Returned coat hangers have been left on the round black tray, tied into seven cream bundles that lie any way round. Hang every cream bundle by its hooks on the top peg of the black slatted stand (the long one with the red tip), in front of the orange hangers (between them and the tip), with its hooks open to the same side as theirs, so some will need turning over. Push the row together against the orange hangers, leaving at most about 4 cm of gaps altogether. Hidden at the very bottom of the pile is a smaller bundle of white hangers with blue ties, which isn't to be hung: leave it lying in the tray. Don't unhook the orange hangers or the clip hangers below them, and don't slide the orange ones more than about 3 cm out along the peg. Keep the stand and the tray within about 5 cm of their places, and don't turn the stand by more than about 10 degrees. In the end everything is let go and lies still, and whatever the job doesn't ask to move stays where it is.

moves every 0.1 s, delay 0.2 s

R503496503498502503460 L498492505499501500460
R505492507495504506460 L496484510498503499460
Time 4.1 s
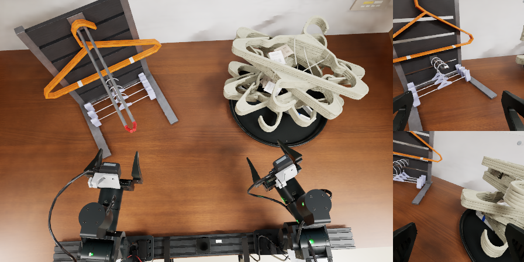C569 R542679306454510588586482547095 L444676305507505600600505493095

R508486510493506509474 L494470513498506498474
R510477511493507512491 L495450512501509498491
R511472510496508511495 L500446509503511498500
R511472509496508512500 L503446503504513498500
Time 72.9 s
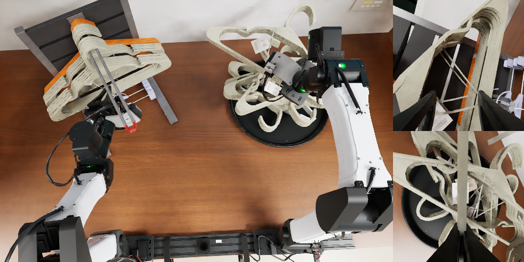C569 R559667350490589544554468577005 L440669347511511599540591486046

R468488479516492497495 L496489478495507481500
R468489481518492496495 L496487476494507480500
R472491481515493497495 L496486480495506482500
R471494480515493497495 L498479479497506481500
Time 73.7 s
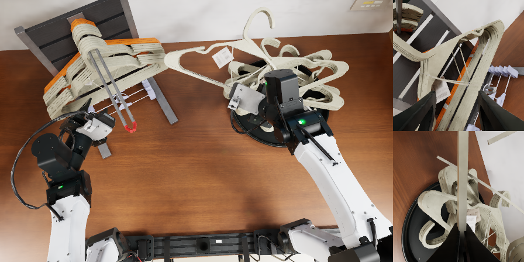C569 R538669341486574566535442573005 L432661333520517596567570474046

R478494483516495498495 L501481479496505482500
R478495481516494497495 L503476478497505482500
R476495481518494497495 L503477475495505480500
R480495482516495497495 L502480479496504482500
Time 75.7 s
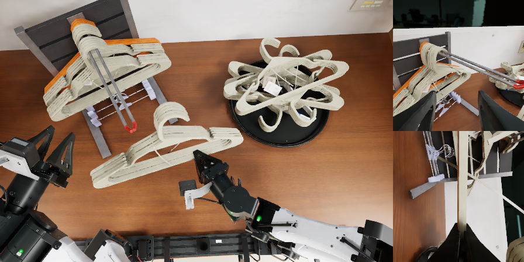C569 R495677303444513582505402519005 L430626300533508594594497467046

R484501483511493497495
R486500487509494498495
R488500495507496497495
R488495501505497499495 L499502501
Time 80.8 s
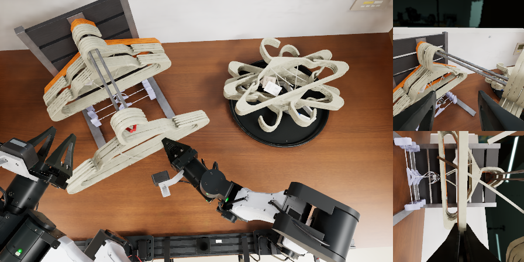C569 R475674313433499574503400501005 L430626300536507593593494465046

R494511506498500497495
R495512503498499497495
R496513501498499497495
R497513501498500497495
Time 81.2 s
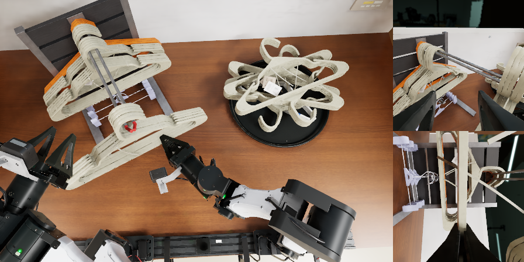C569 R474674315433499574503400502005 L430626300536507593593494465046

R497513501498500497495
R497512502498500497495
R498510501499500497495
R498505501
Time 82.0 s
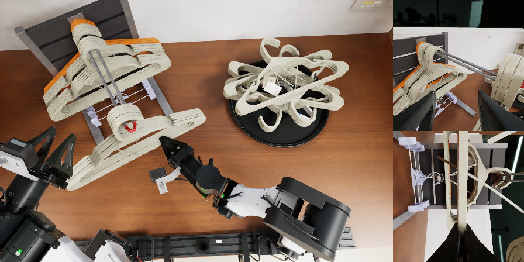C569 R473677315433502574501400503005 L430626300536507593593494465046

hold
R494501510
R489501521
R485503532
R483505535
R484505529
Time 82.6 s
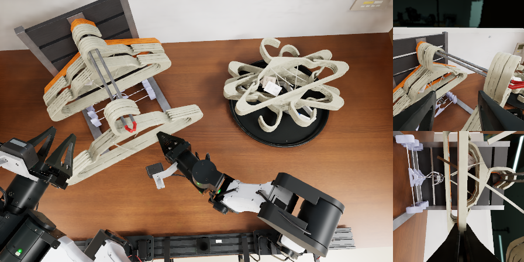C569 R470678320433502575501400504005 L430626300536507593593494465046

R483506528
R482506529
R482506531
R482507532
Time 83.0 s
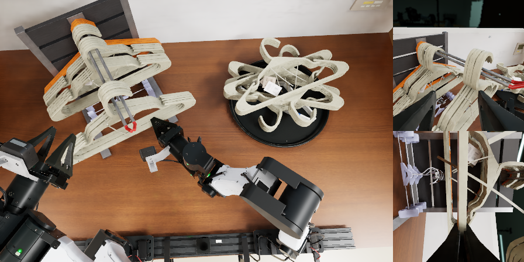C569 R466680330434502575501400504005 L430626300536507593593494465046

R482507533
R483506531
R483506532
R482507532
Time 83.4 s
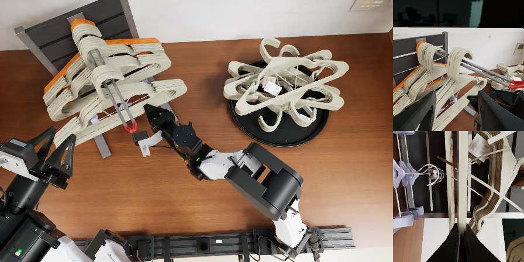C569 R459683344434503575500400504005 L430626300536507593593494465046

R485505526
R488507522
R490508518
R491508515
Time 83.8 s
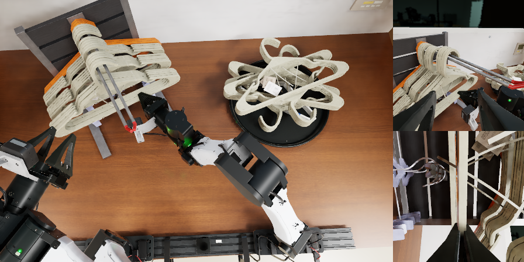C569 R454685354434503575500400504005 L430626300536507593593494465046

R494509512
R495508510
R495506509
R497506508
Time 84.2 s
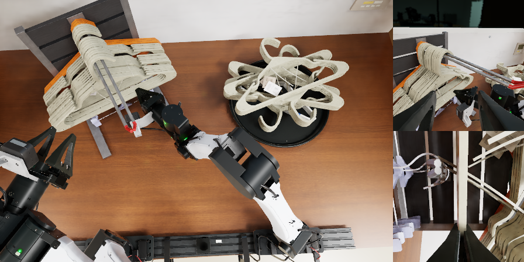C569 R450688360433502574501400504005 L430626300536507593593494465046

R498505508
R498505509
R498506509
R498506509
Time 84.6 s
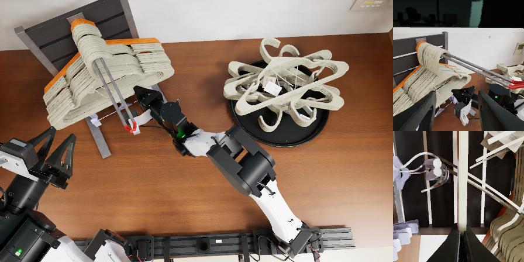C569 R449688362433501574501400503005 L430626300536507593593494465046

R499506506
R501506504
R502506503
R502506502
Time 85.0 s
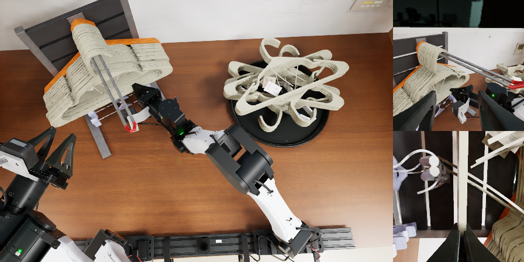C569 R448688364432501574501400503005 L430626300536507593593494465046

R502506502
R502506502
R502506502
R502506502
R502505502
R502506501
R502505501
R502505501
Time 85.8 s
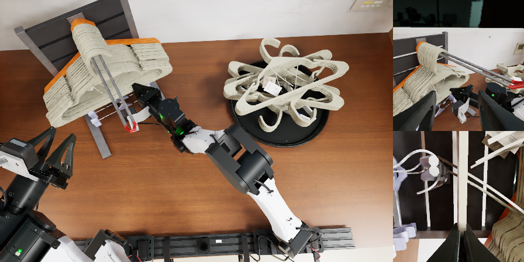C569 R447688364432501573502400503005 L430626300536507593593494465046

R502505501
R502505501
R501505501
R501505501
R501505501
R501504501
R501505501
R501504501
R501504500
R502504500
R502504500
R501504500
R501504500
R501501500499500500540
R501498500500500500540
R500493499501500501525
R494484494503498502500
R491483491503497502500
R491483491503497502500
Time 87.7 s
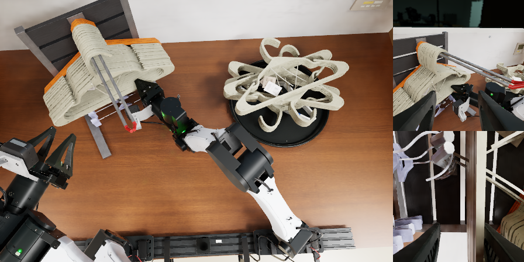C569 R450691367434504575500400505045 L430626300536507593593494465046

R491482491503497502500
R491481491503496502500
R491480491504496503500
R491479490504496503500
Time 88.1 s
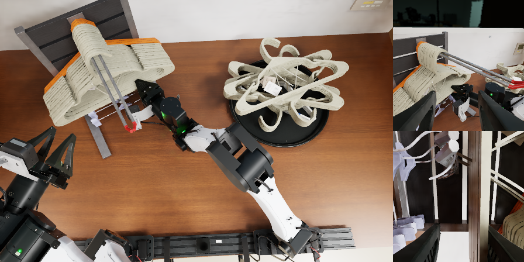C569 R450692367435505576499400506045 L430626300536507593593494465046

R492480492504497503500
R494481494503497503500
R495482494503498502500
R495483495503498502500
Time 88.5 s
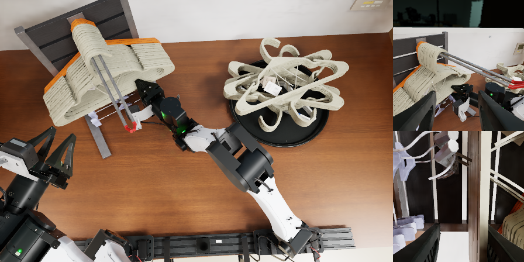C569 R450692367435505576499400506045 L430626300536507593593494465046

R496485495503498502500
R497491497
R499497499
hold
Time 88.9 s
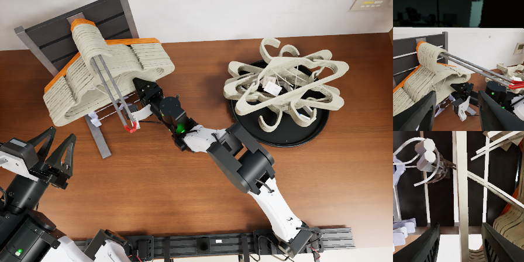C569 R449688366433502575502400504045 L430626300536507593593494465046

hold
R508501491
R515501482
R521503475499501500500
R523505473497502500500
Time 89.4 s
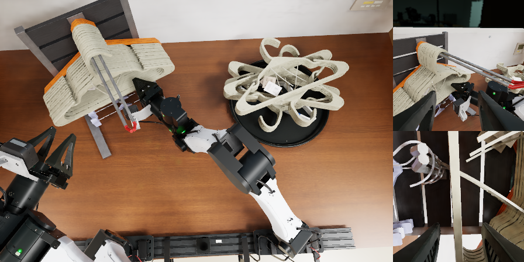C569 R449687365433500574502400503045 L430626300536507593593494465046

R525507479494506503500
R526506486490510507500
R530504494487514512500
R534501498485517515500
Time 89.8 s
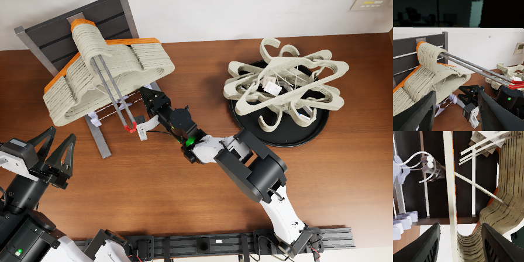C569 R456685355433499574504400503045 L430626300536507593593494465046

R537500503484518517500
R539499505484519519500
R541500507484520519500
R543502508483520519500
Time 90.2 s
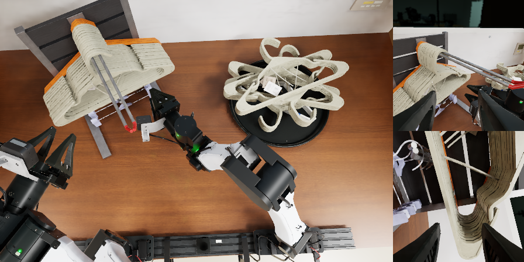C569 R464682353443500582519403513045 L430626300536507593593494465046

R544503509483520519500
R546502510484520520500
R548503511485520520500
R549503511485521520500
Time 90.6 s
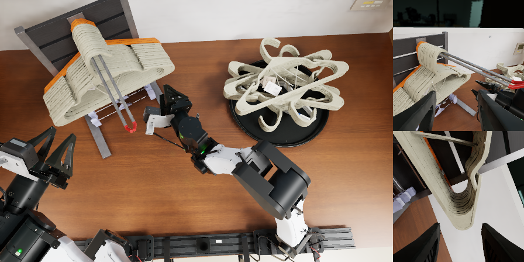C569 R474678354457503590538410521045 L430626300536507593593494465046

R552504512485521520500
R552503511486521521500
R552503510487521521500
R551504509487521521500
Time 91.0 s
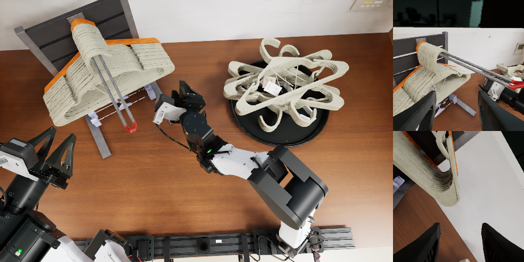C569 R485676356472510595557422525045 L430626300536507593593494465046

R551504508487521521500
R551503508488522522500
R550501508490522522500
R548498509491522523500
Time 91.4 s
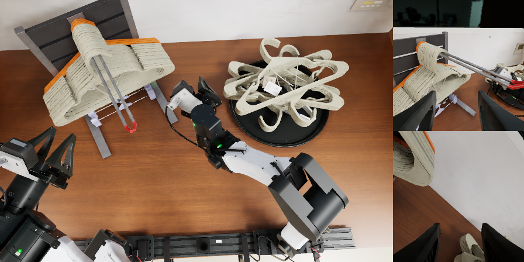C569 R499674358486520597574437523045 L430626300536507593593494465046

R547495509492522523500
R546490509494522524500
R545488509495522524500
R545489509495522524500
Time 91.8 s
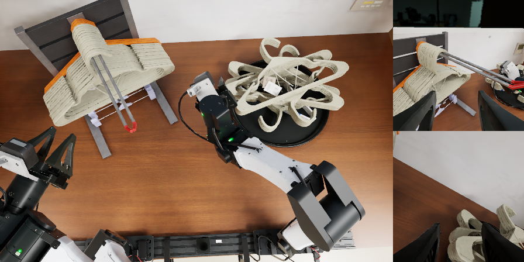C569 R512675358501533594587453516045 L430626300536507593593494465046

R545490508495523524500
R544490507495522524500
R542490506496522523500
R541490506496521523500
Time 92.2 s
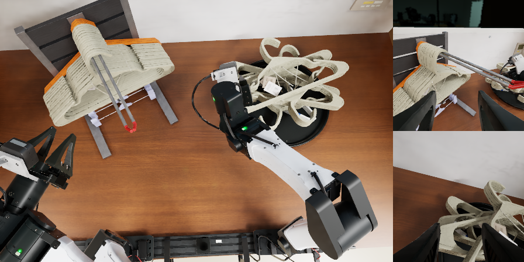C569 R526673359513544589596471500045 L430626300536507593593494465046

R539491505496521523500
R539492505496521523500
R538492504496520523500
R538493504496520523500
